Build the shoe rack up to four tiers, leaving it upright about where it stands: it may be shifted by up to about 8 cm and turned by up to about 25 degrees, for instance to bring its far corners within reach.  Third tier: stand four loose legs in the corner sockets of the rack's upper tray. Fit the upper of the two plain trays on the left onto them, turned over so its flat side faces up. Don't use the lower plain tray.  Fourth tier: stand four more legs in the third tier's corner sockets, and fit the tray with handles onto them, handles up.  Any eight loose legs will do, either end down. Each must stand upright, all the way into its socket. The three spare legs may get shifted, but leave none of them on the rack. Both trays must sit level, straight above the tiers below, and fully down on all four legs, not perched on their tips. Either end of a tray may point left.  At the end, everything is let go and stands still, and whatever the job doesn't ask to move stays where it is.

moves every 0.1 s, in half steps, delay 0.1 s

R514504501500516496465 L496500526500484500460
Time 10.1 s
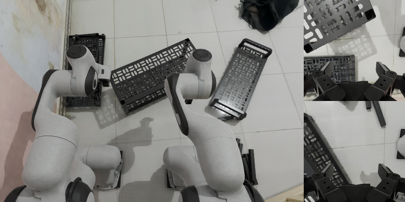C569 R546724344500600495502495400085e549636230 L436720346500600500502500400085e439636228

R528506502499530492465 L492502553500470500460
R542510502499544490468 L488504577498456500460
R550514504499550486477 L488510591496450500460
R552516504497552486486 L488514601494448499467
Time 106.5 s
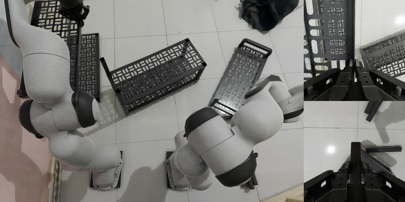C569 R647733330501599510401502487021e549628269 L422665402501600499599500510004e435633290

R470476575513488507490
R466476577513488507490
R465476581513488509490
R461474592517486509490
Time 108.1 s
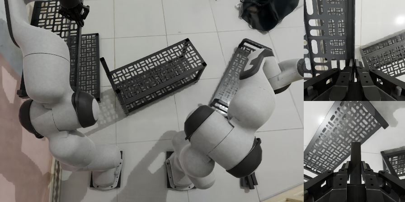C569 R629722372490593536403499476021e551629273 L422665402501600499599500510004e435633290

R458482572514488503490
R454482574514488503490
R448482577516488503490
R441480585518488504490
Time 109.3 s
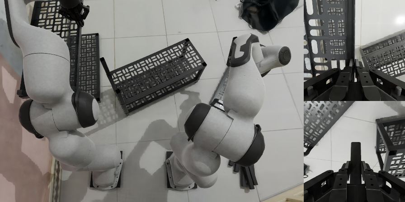C569 R609717400481583553405499467021e553629277 L422665402501600499599500510004e435633290

R445484563514490503490
R441484563516490503490
R437484565516488505490
R428482572518488504490
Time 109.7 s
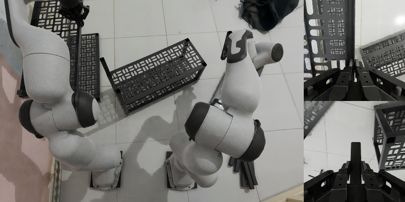C569 R601715408478579557406499465021e554630279 L422665402501600499599500510004e435633290

R441486559514490503490
R435488558514490503490
R429486558516490505490
R419486563518490504490
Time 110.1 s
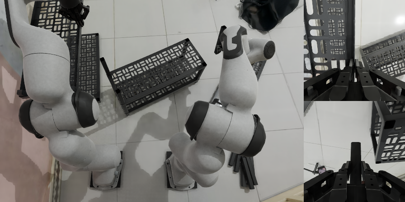C569 R592714416474575561407499462021e554630281 L422665402501600499599500510004e435633290

R434488552514490503490
R430488550514490503490
R426488552514490503490
R417486559516490505490
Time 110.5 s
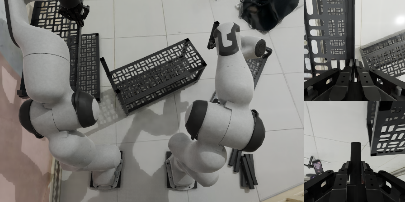C569 R583713423471570565408498460021e554631283 L422665402501600499599500510004e435633290

R432488548512490503490
R428488550514490503490
R426488552514492503490
R417486559516490505490
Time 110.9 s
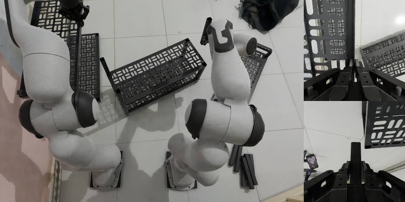C569 R573712429467566568409498458021e555631286 L422665402501600499599500510004e435633290

R430488548514492503490
R428496550514492503490
R430500550514492503490
R434502548514492503490
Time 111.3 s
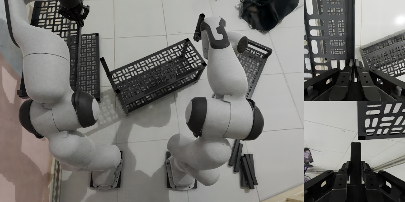C569 R564712435464562570410498456021e556632289 L422665402501600499599500510004e435633290

R449518536510492501490
R466528527508494501490
R478532520508496499490
R483530515506496500490
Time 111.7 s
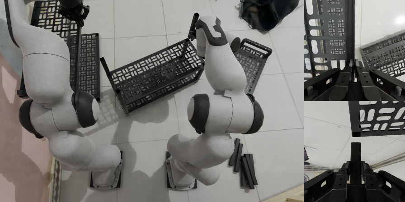C569 R559716438462559571411498455021e558634293 L422665402501600499599500510004e435633290

R483520513506496498490
R483512513506496498490
R483508511506496498490
R483506511506496498490
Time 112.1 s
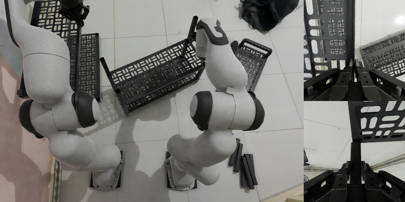C569 R559721439462559571411498454021e560635296 L422665402501600499599500510004e435633290

R483508509506496498490
R483510509506496500490
R483506509506496500490
R485500509506496498490
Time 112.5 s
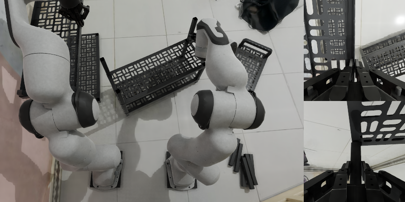C569 R559723439462559571411498454021e561636297 L422665402501600499599500510004e435633290

R485496509506496498490
R485492509506496498490
R485490509506496498490
R485490507504496498490
